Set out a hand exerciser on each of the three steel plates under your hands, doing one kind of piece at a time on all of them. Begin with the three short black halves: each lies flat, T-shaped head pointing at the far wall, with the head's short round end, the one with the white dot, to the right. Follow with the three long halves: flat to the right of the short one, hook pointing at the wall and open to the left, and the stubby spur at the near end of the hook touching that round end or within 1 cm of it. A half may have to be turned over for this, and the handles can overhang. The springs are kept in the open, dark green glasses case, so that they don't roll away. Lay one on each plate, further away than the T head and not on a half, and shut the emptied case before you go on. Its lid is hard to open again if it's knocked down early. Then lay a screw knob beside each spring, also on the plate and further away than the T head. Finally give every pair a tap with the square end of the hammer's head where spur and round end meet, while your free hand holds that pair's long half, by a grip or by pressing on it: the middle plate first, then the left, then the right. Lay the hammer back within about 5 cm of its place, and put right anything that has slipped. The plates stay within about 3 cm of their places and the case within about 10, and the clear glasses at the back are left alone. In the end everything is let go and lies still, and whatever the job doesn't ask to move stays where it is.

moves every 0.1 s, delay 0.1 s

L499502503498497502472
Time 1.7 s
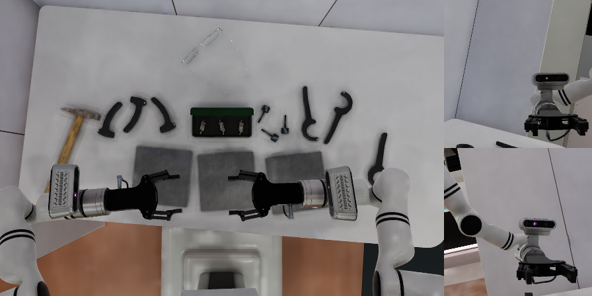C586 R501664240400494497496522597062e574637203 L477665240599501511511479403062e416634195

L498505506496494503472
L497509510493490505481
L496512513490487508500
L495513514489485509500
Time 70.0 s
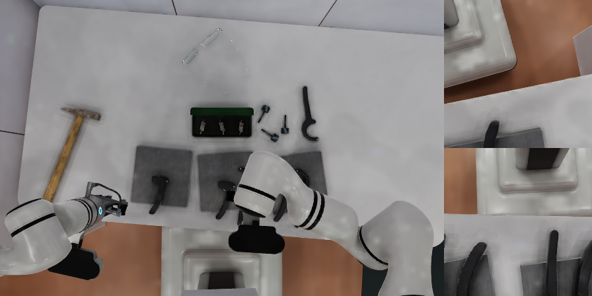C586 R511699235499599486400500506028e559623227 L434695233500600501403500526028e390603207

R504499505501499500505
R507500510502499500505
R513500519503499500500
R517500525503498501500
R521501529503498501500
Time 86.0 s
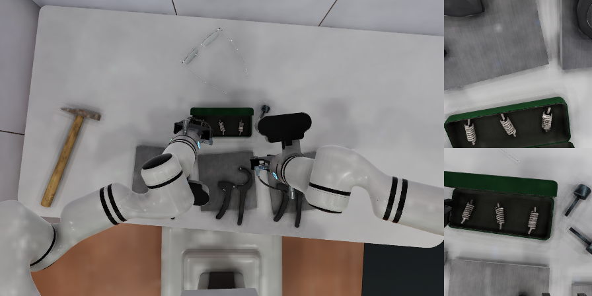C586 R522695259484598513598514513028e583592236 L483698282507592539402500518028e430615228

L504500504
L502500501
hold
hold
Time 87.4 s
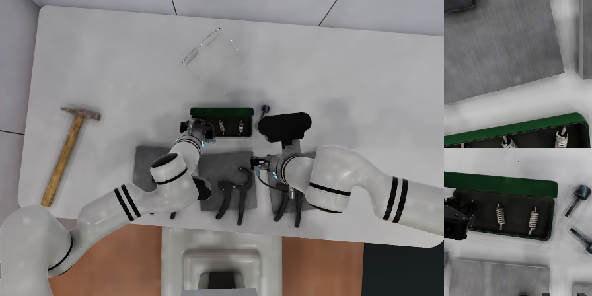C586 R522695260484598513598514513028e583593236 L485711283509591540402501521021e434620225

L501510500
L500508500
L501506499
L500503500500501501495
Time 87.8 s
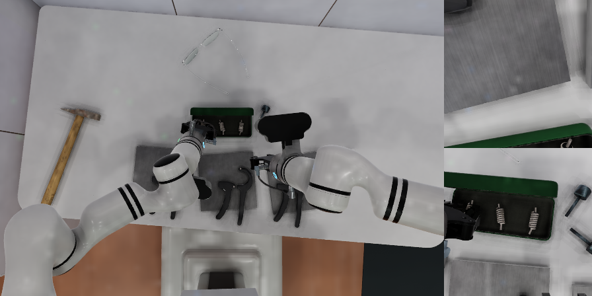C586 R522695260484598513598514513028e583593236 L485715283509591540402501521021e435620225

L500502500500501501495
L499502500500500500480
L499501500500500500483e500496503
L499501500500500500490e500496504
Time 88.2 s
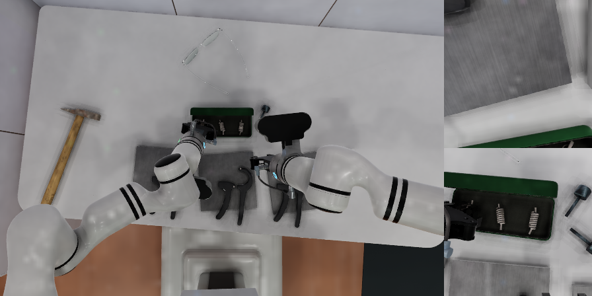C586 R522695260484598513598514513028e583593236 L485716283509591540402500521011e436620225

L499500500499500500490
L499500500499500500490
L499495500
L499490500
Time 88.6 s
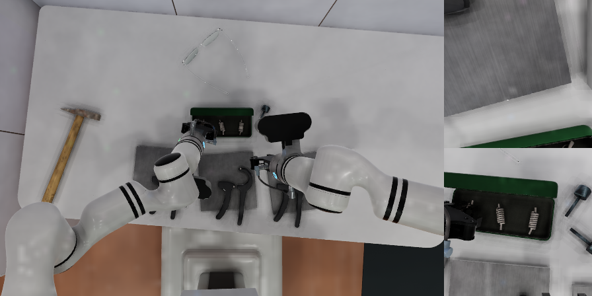C586 R522695260484598513598514513028e583593236 L485715283509592539402500522011e435618226

L500477499
L500468497
L500471497
L498478497
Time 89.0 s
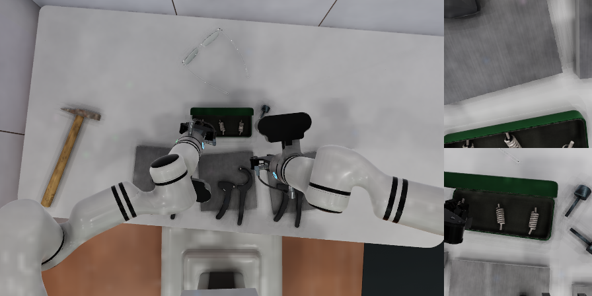C586 R522695260484598513598514513028e583593236 L485707282509592539402500521011e432616228

L500488498
L500496500
hold
hold
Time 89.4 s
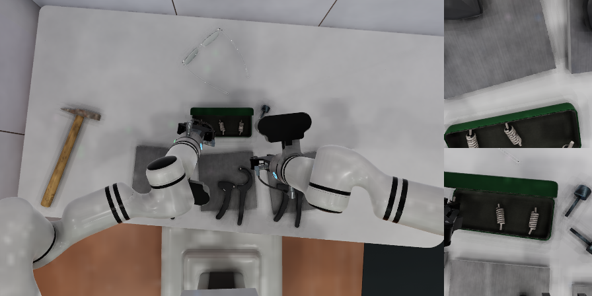C586 R522695260484598513598514513028e583593236 L484703281509591539402500521011e429614228

R494501503502499503495 L497499497
R489503507503498505495 L493499493
R480505511506497506500 L484501486500502500490
R474507515508496506500 L478501482500503501490
R471508515509495501500 L474502480500503501490
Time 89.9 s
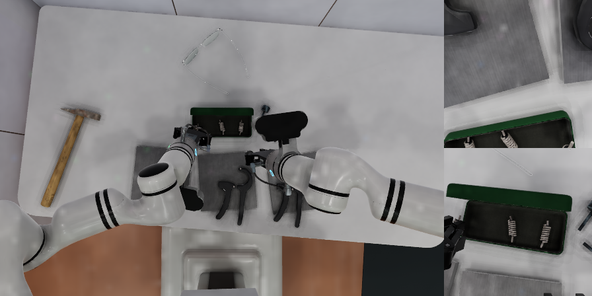C586 R515697265476595521596520518025e580596236 L480702277510591539403501524011e423614226

R471508515510496496500 L475501480
R467507514512495493500 L474501480500502500490
R468507513512495490500e450518503 L475501480500503500490
R475506509509496491500 L475501480500503501490
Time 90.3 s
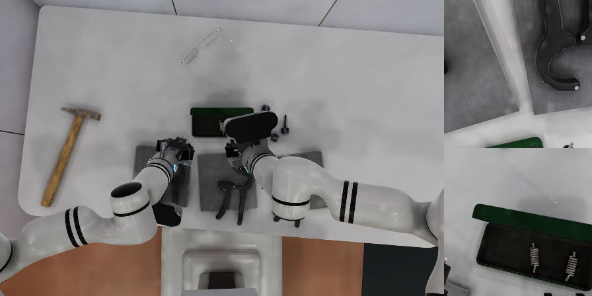C586 R505701272485593534597506525025e568602238 L470702269512591539404501527011e412614221

R479504505506497495500 L476501479500503501490
R490502503504498497500 L477502480500503500490
R496500500 L477503481500503500490
L483511486
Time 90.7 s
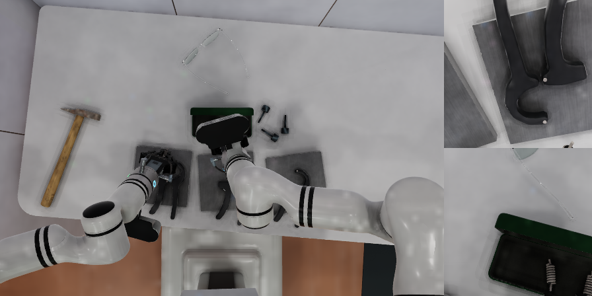C586 R500702274489591539596500528025e559605238 L460703261513591539405500531011e403613215

L490518491
Re502505498 L496521495
Re503505498 L500521497
L501515499
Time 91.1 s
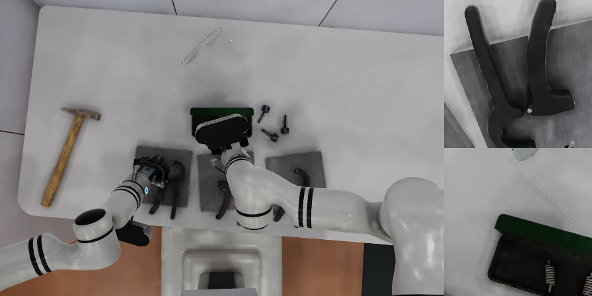C586 R500701274489591540596500528025e559606238 L458711259513591539405500531011e401615211

L501509499
L501504500500501500514
L501502499499501500513
L500501499499501500510
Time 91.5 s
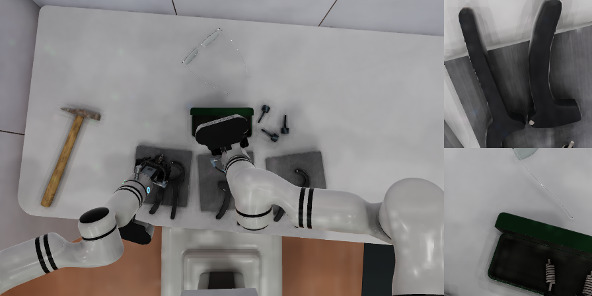C586 R500701274489591540596500528025e559606238 L458713259513591539405500532021e401616210

Le500503496
Le500503495
hold
hold
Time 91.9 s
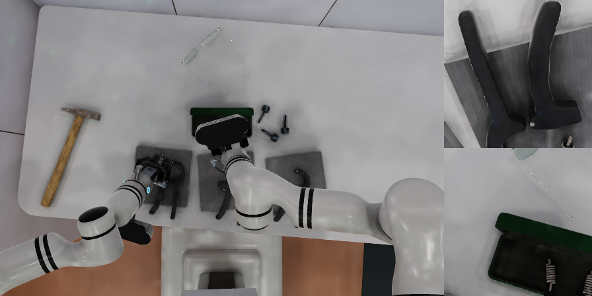C586 R500702274489591539596500528025e559606238 L458713259513591538405500532022e401617209

L500494500
L500489500
L500483500
L499481499
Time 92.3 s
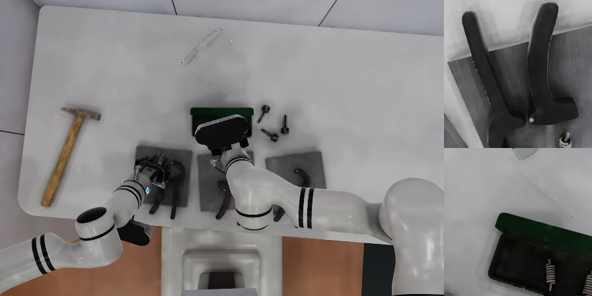C586 R500702274489591540596500528025e559606238 L458709259513592538405500532022e400615210

L499483499
L500486499
L500490499
L500491500
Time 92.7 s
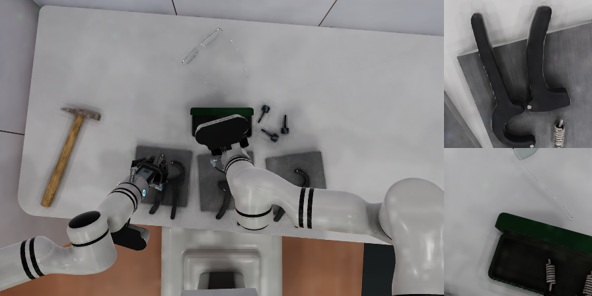C586 R500702274489591540596500528025e559606238 L458704258513592538405500532022e399613211

L499492500
L500492499
L500493499
L500493499
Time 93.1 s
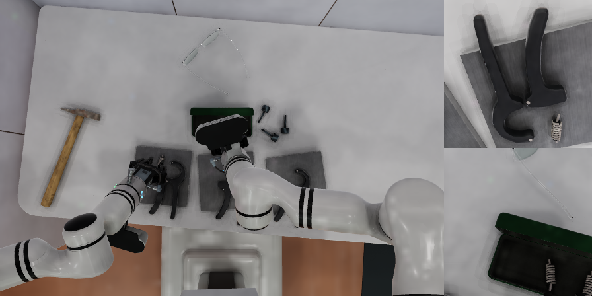C586 R500702274489591540596500528025e559606238 L457701257513592538405500532022e398611211

L500494500
L500496500
L501498501
hold
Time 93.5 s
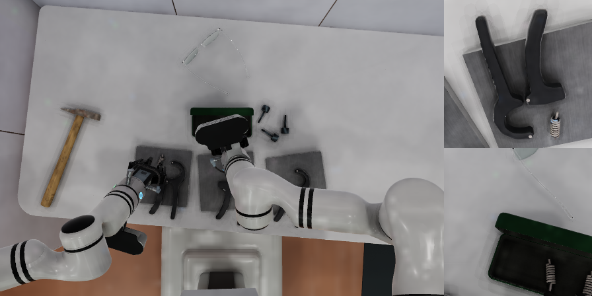C586 R500702274489591540596500528025e559606238 L457700257513592538405500532022e397611211

hold
R499503504
R498506507
R495511513
R492514516499501501500
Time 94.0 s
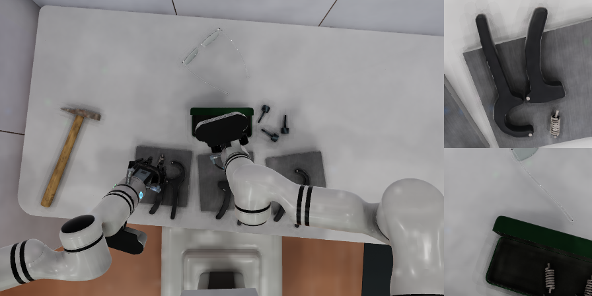C586 R500704277489591540596499528025e557608237 L457700258513591538405500532022e397611211

R491516515
R492516512
R494517506
R496517502
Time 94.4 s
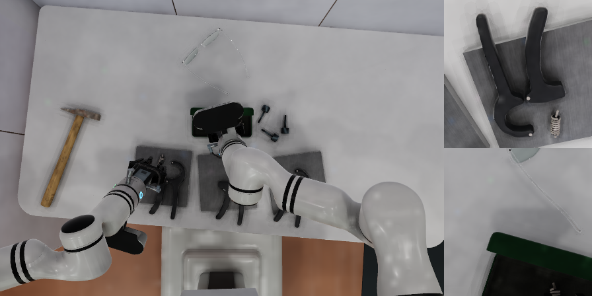C586 R498711283489591539596500527025e553610236 L457700258513591538405500532022e397611211

R497514499
R499510499
R499505500500500500491
R500503501500500500491
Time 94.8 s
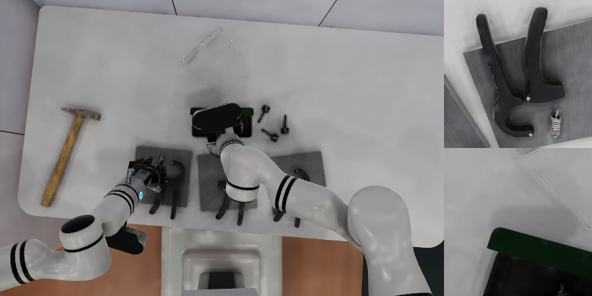C586 R497715282489591539596500527022e550613234 L457700257513591538405500532022e397611211

R500501501500500500478
R501501501500500500483
R501500500500500500490
R501500500500501500490
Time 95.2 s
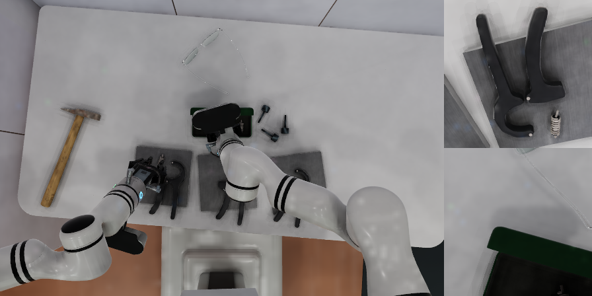C586 R497715282489591539596500528011e550613234 L457700257513592538405500532022e397611211

R500500500500501500490
R501495500
R501489500
R501477500
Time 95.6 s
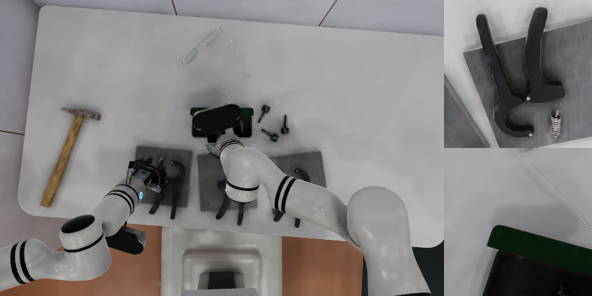C586 R497714282489592539596500527011e551612234 L457700257513592538405500532022e397611211

R501468500
R502471500
R504477500
R503488499
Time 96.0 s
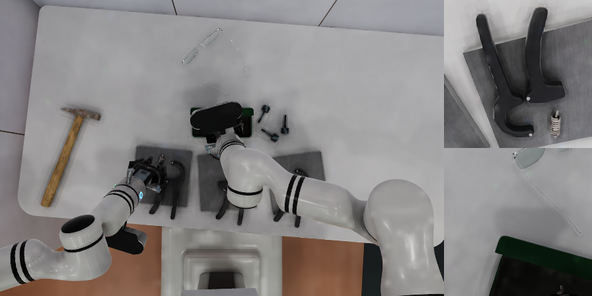C586 R497704280489592539596500527011e554607237 L457700257513592538405500532022e397611211

R501495502
hold
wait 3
R500499495500497500490
R501500489500494500490
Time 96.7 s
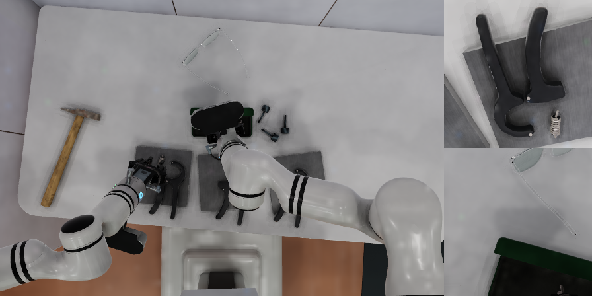C586 R497702280488591539596500528011e557606238 L457700257513592538405500532022e397611211

R505501479500489500490
R507501473501485500490
R508502470500484500490
R508502470500485500490
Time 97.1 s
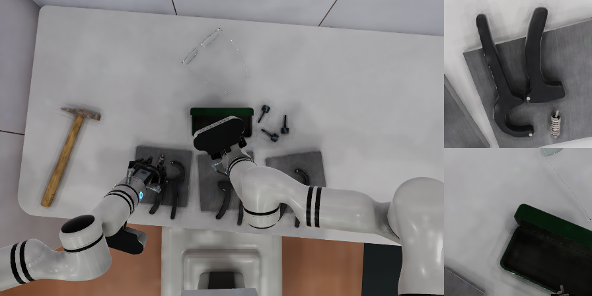C586 R498702269481591536588500547011e563606237 L457700257513592538405500532022e397611211

R507502470500485500490e524509492
R506502469500485500490e523511490
R506510477500490500490
R505517484500493500490
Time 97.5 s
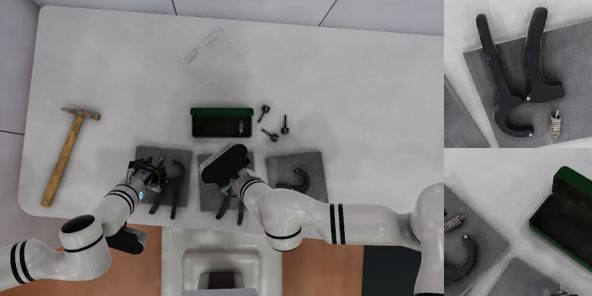C586 R500704257474591531577500563011e571609235 L457700257513592538405500532022e397611211

R502521492500496500490
R500522496e503524485
R499516499e504523485
R499511496
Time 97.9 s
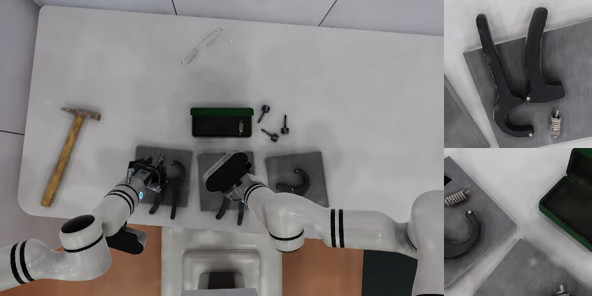C586 R501711255473591531575500566011e572614231 L457700257513592538405500532022e397611211

R499505498500501500514
R499501500500500501513
R500501500500500501511
hold
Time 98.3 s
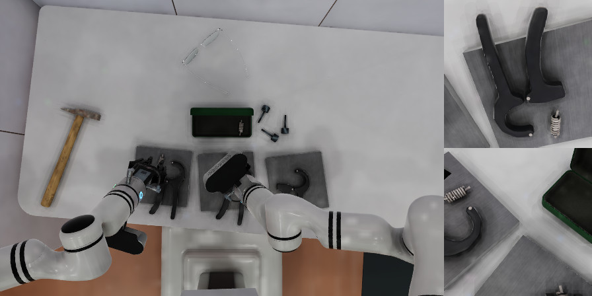C586 R501712255473591531575500566022e573616229 L457700257513592538405500532022e397611211

hold
hold
hold
R500495500
R500489500
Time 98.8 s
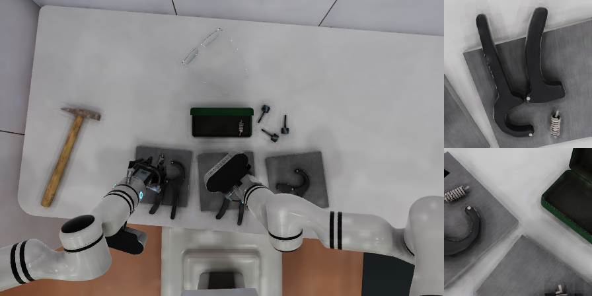C586 R501712255473591531575500566023e573616229 L457700257513592538405500532022e397611211

R501477499
R503469498e508491504
R504472499e507493502
R506480498
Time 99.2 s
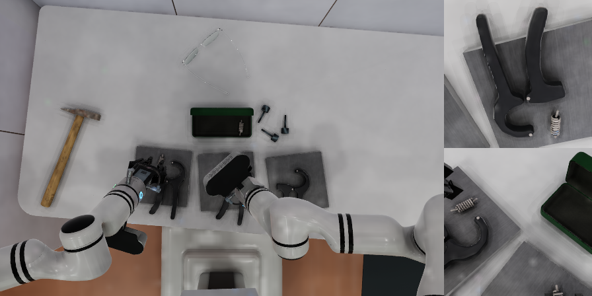C586 R501702254472591531575501566023e575613231 L457700257513592538405500532022e397611211

R505490498
R501496500
hold
hold
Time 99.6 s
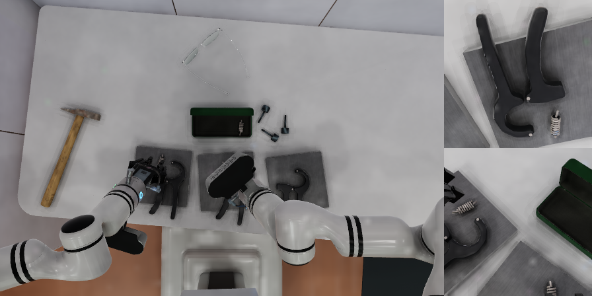C586 R502700254473591531575500566023e576612231 L457700257513592538405500532022e397611211

hold
R501499504499503499500
R502500508499507499500
R504500514498513499500
R506501517497517499500
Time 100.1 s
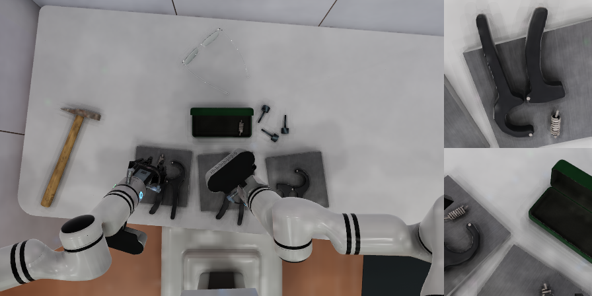C586 R503699257477592532582501558023e575612232 L457700257513592538405500532022e397611211

R506500519497518499500
R506501517497518499500
R505501517497519499500
R505502516496519498500
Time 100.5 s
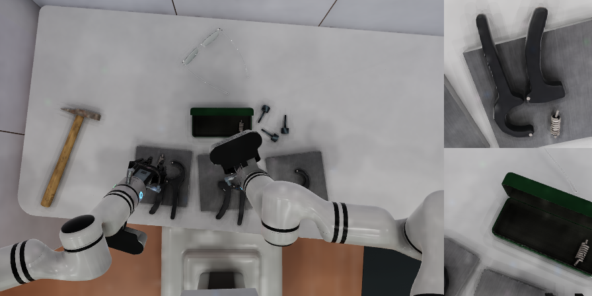C586 R507700265487594533595502533023e570613232 L457700257513592538405500532022e397611211

R504502514496518499500
R502501512497516499500
R502501508498511499500
R500500506498508499500
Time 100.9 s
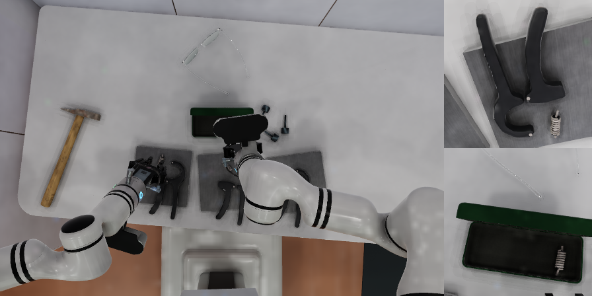C586 R509700270496595531599501511023e564613233 L457700257513592538405500532022e397611211

R502501506498509499500
R501500507499509500500
R501501505499508500500
R501501504499505500500
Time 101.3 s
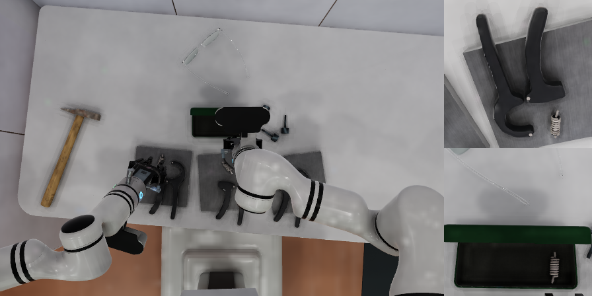C586 R510700273500596529600501498023e560613234 L457700257513592538405500532022e397611211

R500500504499505500500
R501500505498507499500
R500500503499505499500
hold
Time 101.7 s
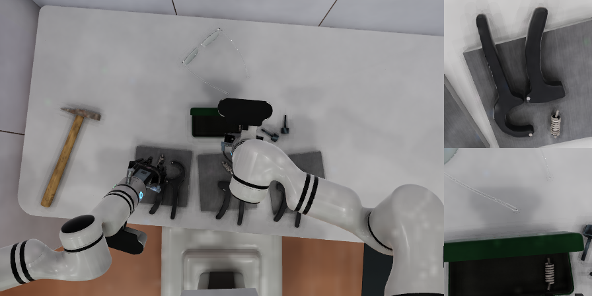C586 R510701275503596528600500491023e558613234 L457700257513592538405500532022e397611211

hold
hold
hold
R500504503
R500507506
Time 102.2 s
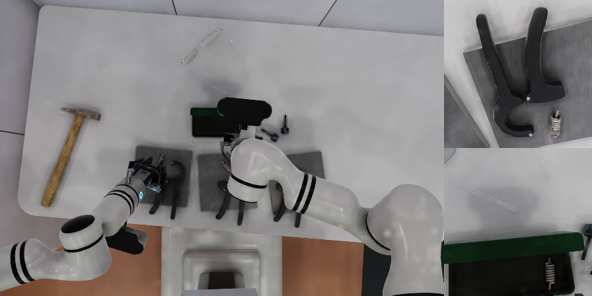C586 R510701275503596527599500490023e557613234 L457700257513592538405500532022e397611211

R500514512
R499519516
R498519513
R496517510
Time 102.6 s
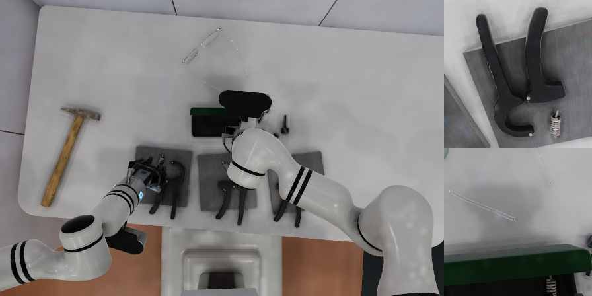C586 R511708281504596528599499490023e554614233 L457700257513592538405500532022e397611211

R496514505
R497511501
R497510499
R500511499
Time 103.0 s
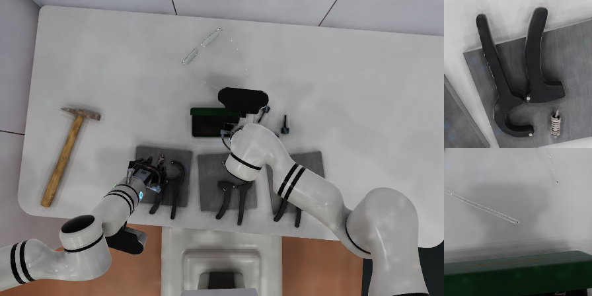C586 R510712282503596528599500490023e551615233 L457700257513592538405500532022e397611211

R500509500e499498501
R500507499e499497502
R498502501500499501493
R500501501500500501493
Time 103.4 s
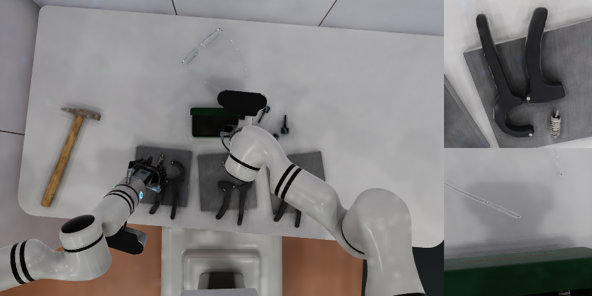C586 R510715282503596528600500491022e550615232 L457700257513592538405500532022e397611211

R501501501500500500479
R501501500500500500482
R501501500500500500489
R501501500500500500489
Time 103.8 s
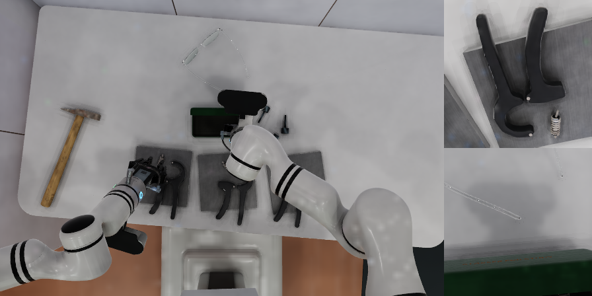C586 R510715282503596528600500491012e550615233 L457700257513592538405500532022e397611211

R500501500500500500489
R500495500
R500490500
R501478499
R501468499
R502470500
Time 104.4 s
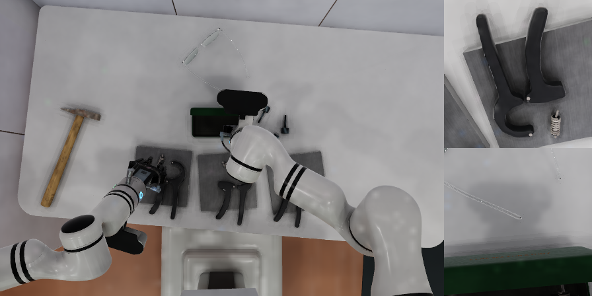C586 R510710281502596527600500491012e552613234 L457700257513592538405500532022e397611211

R503477500
R502488499
R500495501
hold
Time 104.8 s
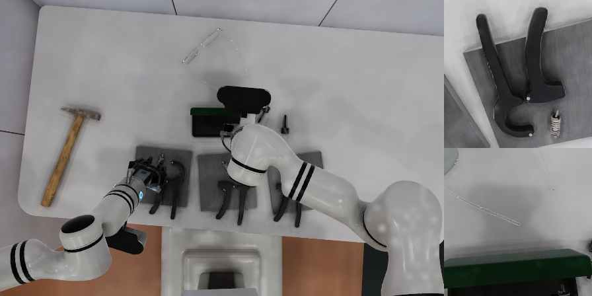C586 R510702280503596528600500491012e555610236 L457700257513592538405500532022e397611211

hold
hold
R505500497500498500490 L504493504500499499478
R510500493501496500490 L509487508499497498478
R520501488501493500490 L516480516499496496488
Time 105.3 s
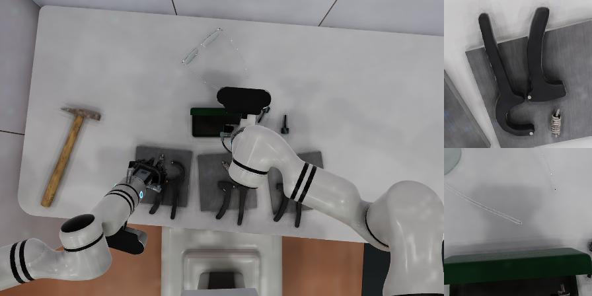C586 R510702279501596528600500493012e557610236 L458698258513592538405501531006e398610212

R526502485502491500490 L519478520498496496500
R522502490502494499490 L514484515499497497500
R521502489501493499490 L514490515499497497500
R523500485502489500490 L516493518497496497500
